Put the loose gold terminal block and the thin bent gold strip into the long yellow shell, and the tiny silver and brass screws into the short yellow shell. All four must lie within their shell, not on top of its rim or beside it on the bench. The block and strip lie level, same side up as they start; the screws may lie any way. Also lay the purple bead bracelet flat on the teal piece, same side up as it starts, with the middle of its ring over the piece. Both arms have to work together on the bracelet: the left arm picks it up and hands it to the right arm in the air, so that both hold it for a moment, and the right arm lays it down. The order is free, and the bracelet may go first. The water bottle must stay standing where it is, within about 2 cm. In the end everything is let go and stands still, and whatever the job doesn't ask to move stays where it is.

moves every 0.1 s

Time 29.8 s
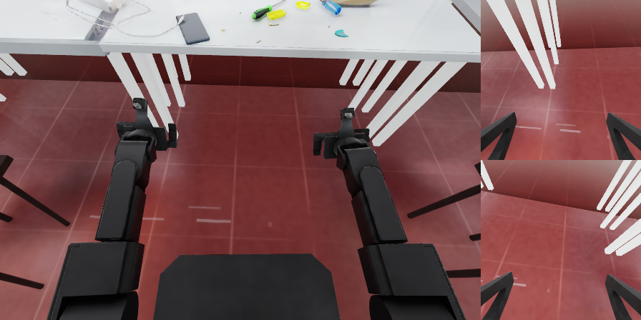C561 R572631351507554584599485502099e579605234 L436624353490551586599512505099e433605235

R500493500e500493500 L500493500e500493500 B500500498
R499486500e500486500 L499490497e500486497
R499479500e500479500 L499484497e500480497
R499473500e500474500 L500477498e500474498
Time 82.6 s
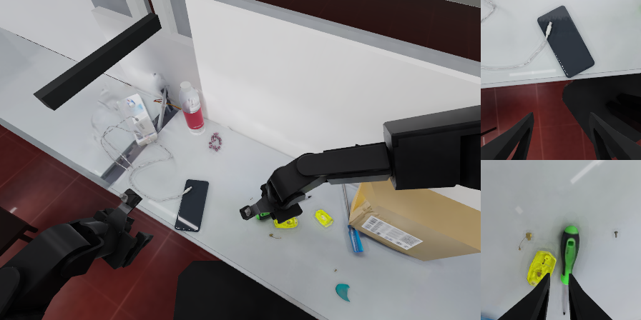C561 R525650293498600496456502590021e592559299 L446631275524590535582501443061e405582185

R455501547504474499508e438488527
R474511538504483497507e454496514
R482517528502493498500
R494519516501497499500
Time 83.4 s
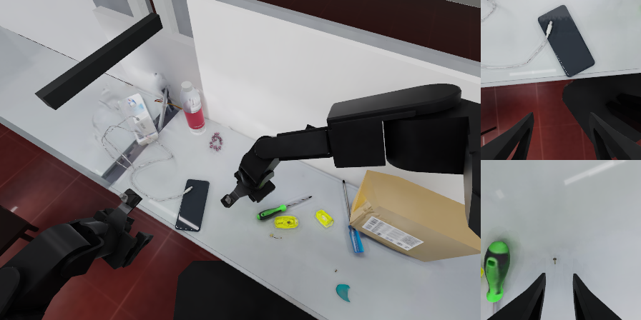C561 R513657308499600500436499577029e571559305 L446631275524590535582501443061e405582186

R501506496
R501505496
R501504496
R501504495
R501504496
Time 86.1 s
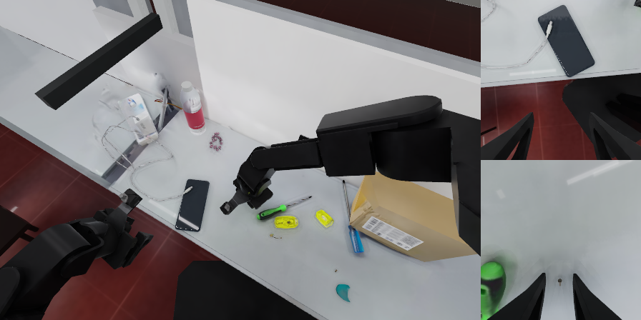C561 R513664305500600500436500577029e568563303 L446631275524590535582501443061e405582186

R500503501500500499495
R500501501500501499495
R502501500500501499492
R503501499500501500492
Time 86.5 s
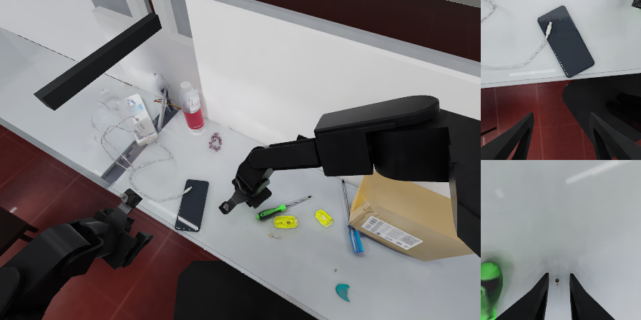C561 R512664306500600500436500577020e567563303 L446631275524590535582501443061e405582186

R503501499500500500492
R504501498499500499493
R504501498499500499494
R503501499500501500495
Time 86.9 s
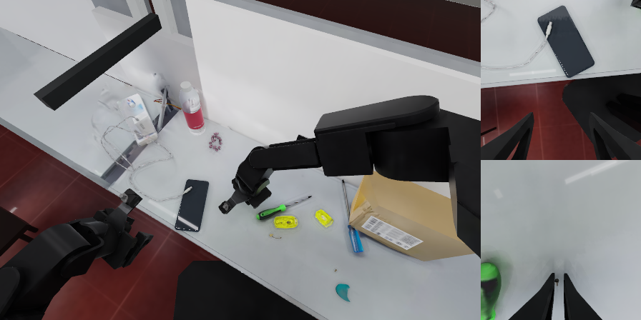C561 R512664306500600501436499577008e567563303 L446631275524590535582501443061e405582186

R503501499500500500495
R502500498499500500495
R502500497
R502500498
R502500498
R502500498499500499506
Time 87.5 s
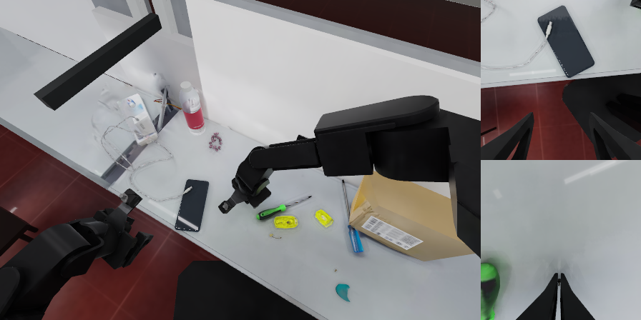C561 R512664306500600501436499577003e567563303 L446631275524590535582501443061e405582186

R502501498
hold
R502502500
R500500500
R500500500
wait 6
R500490500
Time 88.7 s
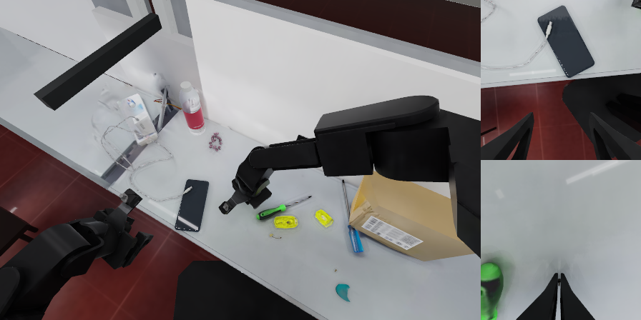C561 R512664305501600500437501577003e568563303 L446631275524590535582501443061e405582186

R500479500
R510463499501498502500
R520452498501497503500
R539460500502497503500
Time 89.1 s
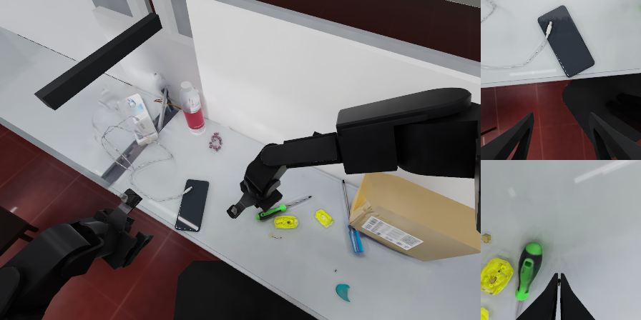C561 R521656301503600498436504576003e578559303 L446631275524590535582501443061e405582186

R549476496503496503500
R558488486501496502500e561489483
R559490484500496502500e560489479
R557492483500497503500
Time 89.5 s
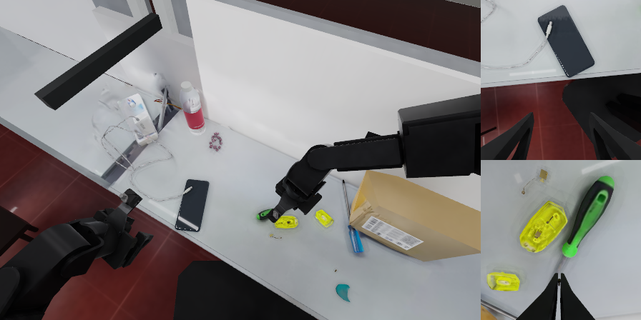C561 R545653298502600500432502573003e599553298 L446631275524590535582501443061e405582186

R555492481500496503500
R547498483500496502500
R541505486500497501500
R520510493
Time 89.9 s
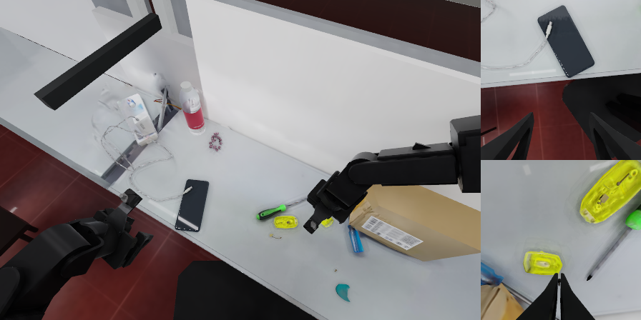C561 R563654292501600500429501570003e613550291 L446631275524590535582501443061e405582186

R506513495e504510492
R498511501e499511495
R498507505
R495500512503500501500
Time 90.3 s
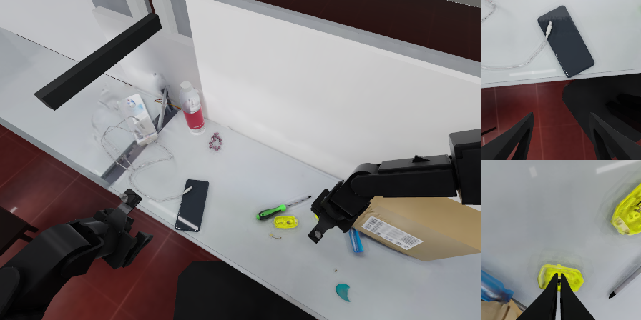C561 R566660288502600497429503570003e614554288 L446631275524590535582501443061e405582186

R494498512503500501500
R492498509
R492497508
R493496509
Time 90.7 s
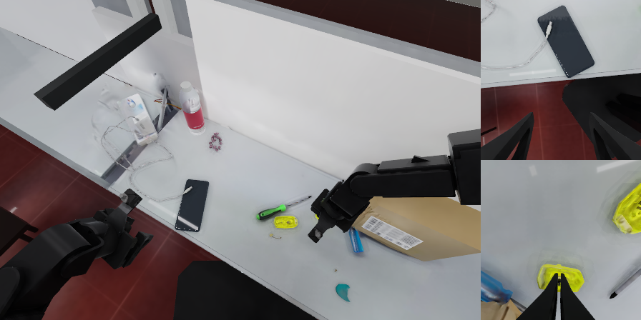C561 R566660288502600497429503570003e614554288 L446631275524590535582501443061e405582186

R493496509
R493496509
R494497508
R496497506
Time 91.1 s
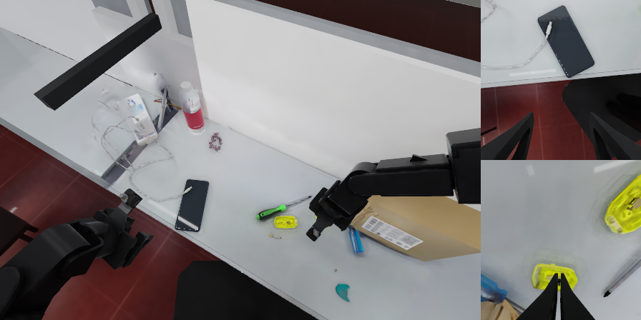C561 R564660290501600499429502570003e613554289 L446631275524590535582501443061e405582186

R498497505
R500498503
R500499501
R499501503
R498503505
R498504507
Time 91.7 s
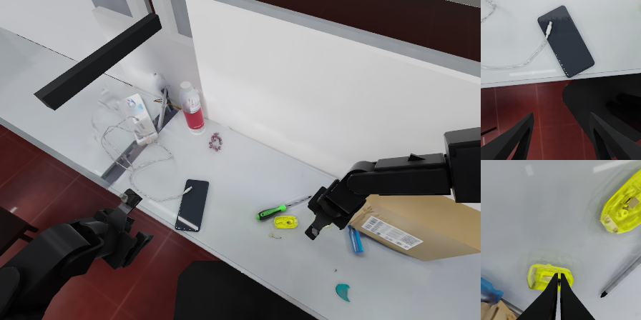C561 R564660291501600499428502570003e613554289 L446631275524590535582501443061e405582186

R498503505
R500501503
hold
hold
hold
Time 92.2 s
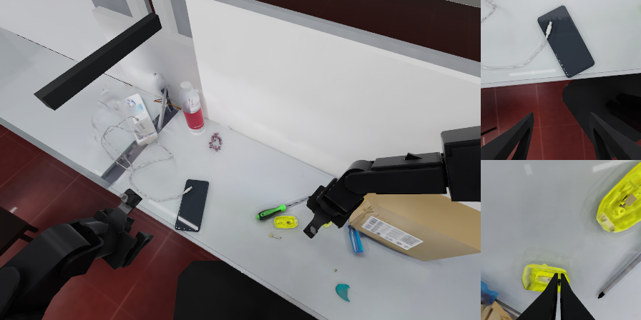C561 R563661291501600499429502570003e612555290 L446631275524590535582501443061e405582186

R500500501500500501514
R500500500500500501507
hold
hold
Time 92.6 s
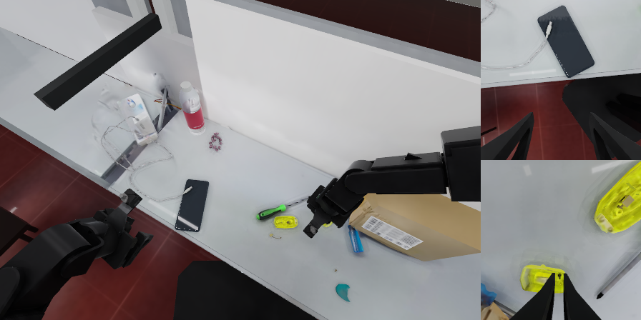C561 R563661292500600499428501570009e612555290 L446631275524590535582501443061e405582186

hold
hold
hold
R501490500
R501481500
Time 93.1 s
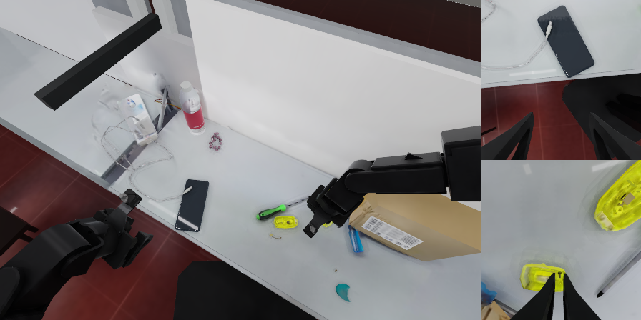C561 R563660292501600499429501570008e613554289 L446631275524590535582501443061e405582186

R502472485500501501505
R504468468500502501505
R505479444498502502510
R504490434498503503507
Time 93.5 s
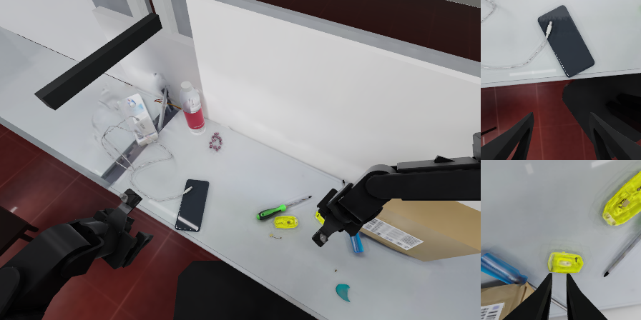C561 R566651283502600503432499574017e621551284 L446631275524590535582501443061e405582186

R505499423496503502511
R506499422495503502507
R505505437496501502508e515517468
R505513448496501501500e509519473
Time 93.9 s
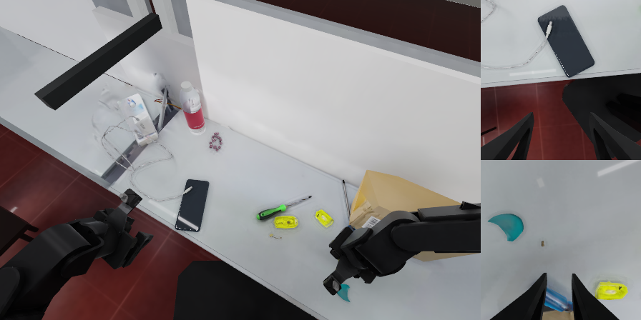C561 R569653260501600501435500576027e627556273 L446631275524590535582501443061e405582186

R502517468497501500500
R501515490
R501512499
R500511495
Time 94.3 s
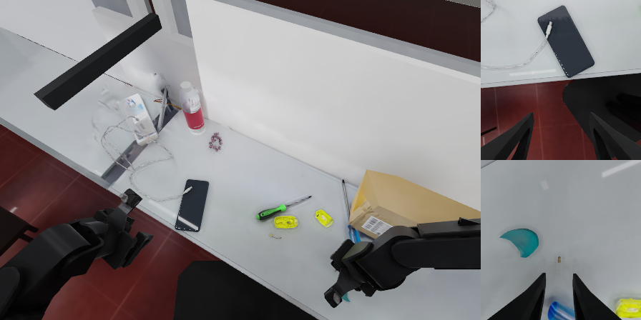C561 R570658256501600500436500577029e627560270 L446631275524590535582501443061e405582186

R497507493
R498505493
R498503494
R497502494
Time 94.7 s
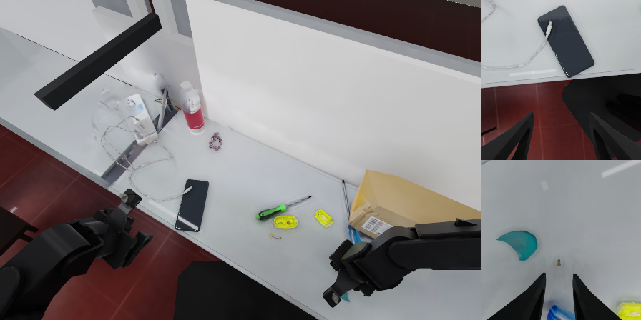C561 R570659256501600500436501577029e627561270 L446631275524590535582501443061e405582186

R497502494
R497502493
R498501495
R499500498
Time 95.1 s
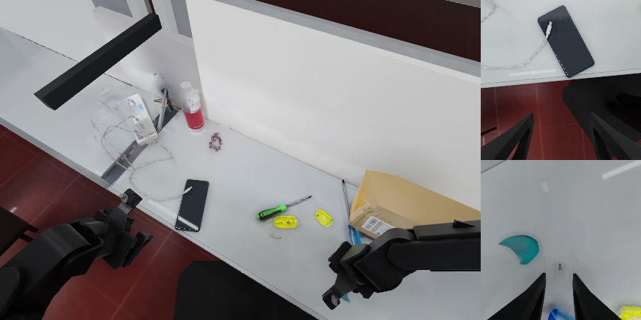C561 R569659255501600500436501577029e626561270 L446631275524590535582501443061e405582186

hold
hold
R500503499
R500506500
R500507500
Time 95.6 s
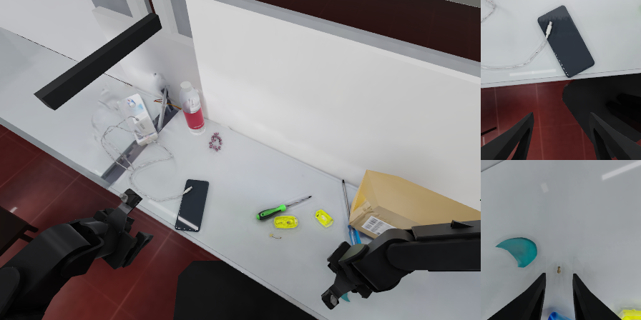C561 R569661255500600500436500576029e626562270 L446631275524590535582501443061e405582186

R500507500
R500507500
R500507499
R501504500
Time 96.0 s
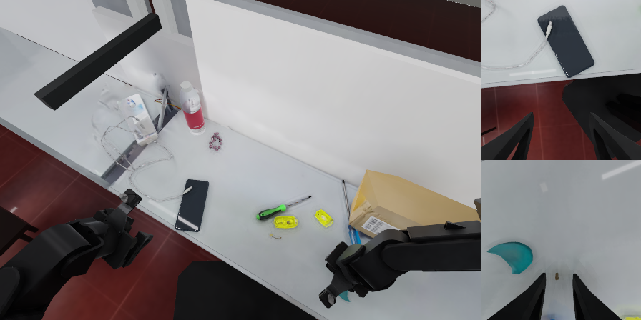C561 R569663255500600500436500577029e625563270 L446631275524590535582501443061e405582186

hold
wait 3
R501502500
R501503500
R500504499
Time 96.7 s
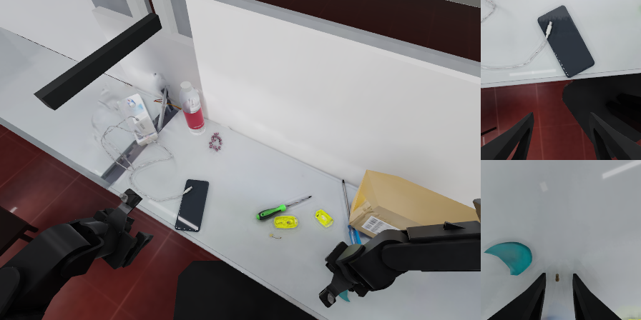C561 R569664255501600500436500577029e625564270 L446631275524590535582501443061e405582186

R499504499
R499504499
R499503499500500501495
R499500499500500501495
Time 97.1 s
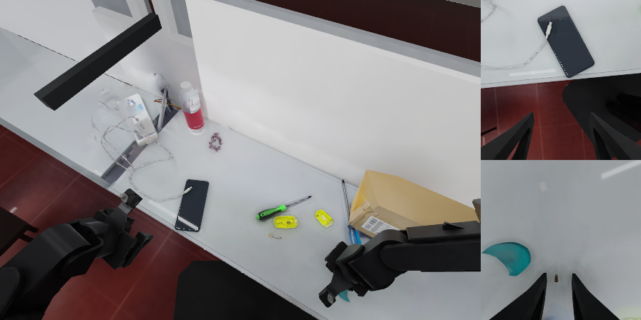C561 R569664256500600500435500576026e624564270 L446631275524590535582501443061e405582186

R500500498499501500492
R501499497499501500492
R501499497500500500492
R501499498500500500493
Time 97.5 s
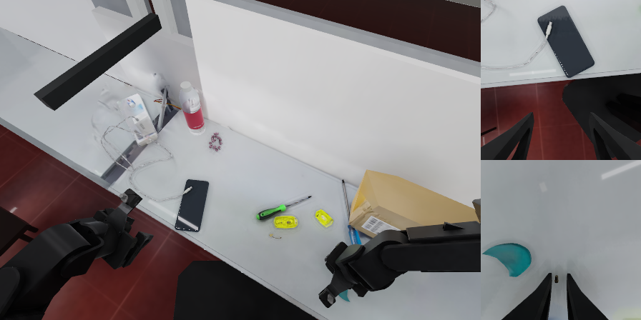C561 R569664255500600500436500576014e624564270 L446631275524590535582501443061e405582186

R501499498499501500494
R501499498499501500495
R502499498500500500495
R502499498500500500495
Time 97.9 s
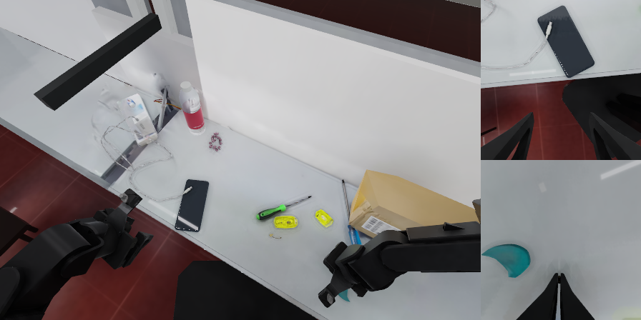C561 R569664256499600500436499577003e624564270 L446631275524590535582501443061e405582186

R500499498
hold
R500499498
R501499498499500500506
R501501498
R501501499
R501502499
R500500500
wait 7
R500490501
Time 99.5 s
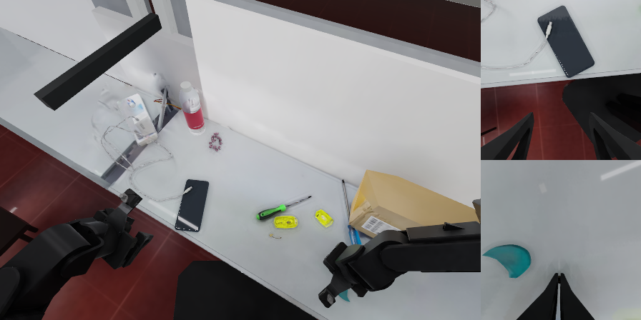C561 R569664255500600499436500577002e625563270 L446631275524590535582501443061e405582186

R500479501
R498464515502499501500
R495454530502498502500
R492466558505498502500
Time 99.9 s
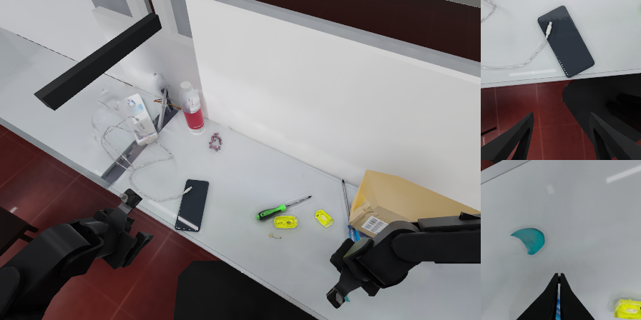C561 R570654258501600496434504575002e627558272 L446631275524590535582501443061e405582186

R490483573505497502500
R492495576504496500500
R491498583506496499500e480491529
R493503573505497499500e480496524
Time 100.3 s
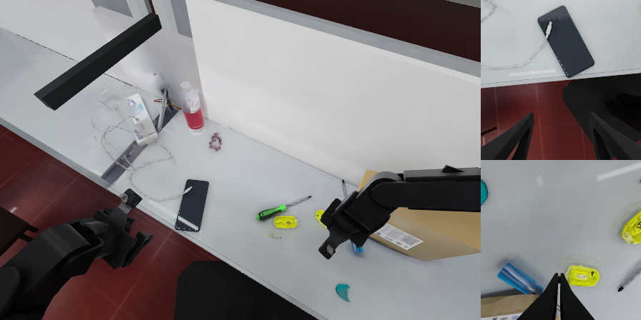C561 R567652281500600496429503570002e622552281 L446631275524590535582501443061e405582186

R495509564505499499500
R498514541504500499500
R499515525504501499500
R500511511
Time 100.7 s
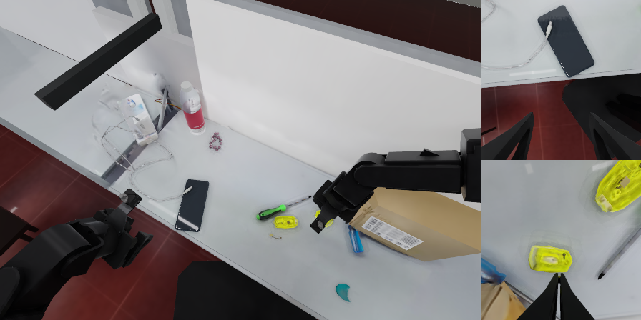C561 R567657294501600499429501571002e617553286 L446631275524590535582501443061e405582186

R498508507
R496505503
R496504502
R496502503
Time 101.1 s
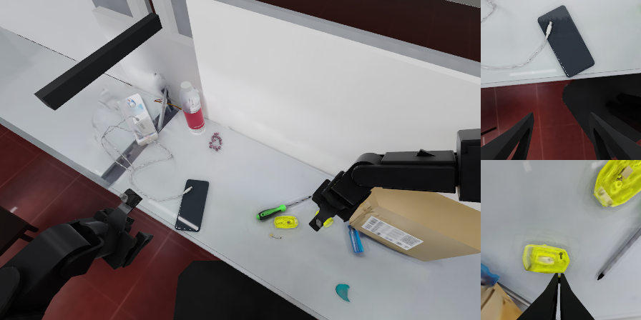C561 R567658295501600500430501571002e616554286 L446631275524590535582501443061e405582186

R496501503
R496501502
R496501502
R497501502
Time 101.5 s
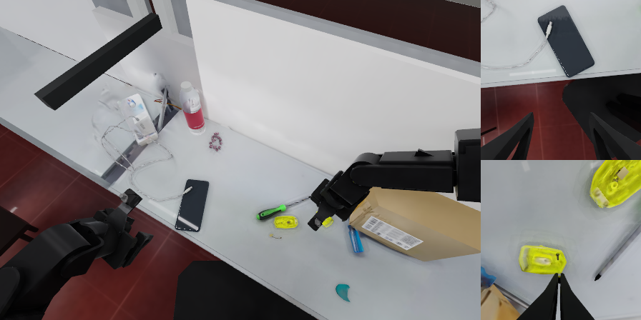C561 R566658296500600500429500571002e616554286 L446631275524590535582501443061e405582186

hold
hold
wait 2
R499502498
R500504495
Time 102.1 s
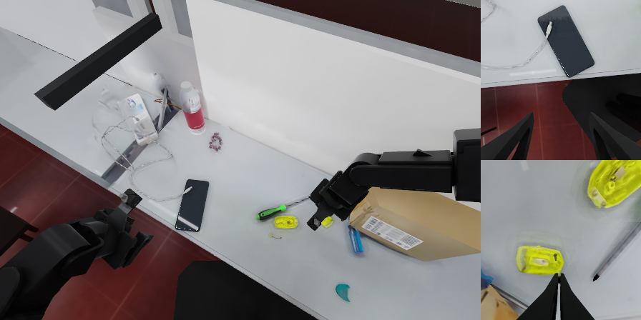C561 R565659296500600501429500571002e615555286 L446631275524590535582501443061e405582186

R500505492499499500500
R501505492
R500502496
R500501498
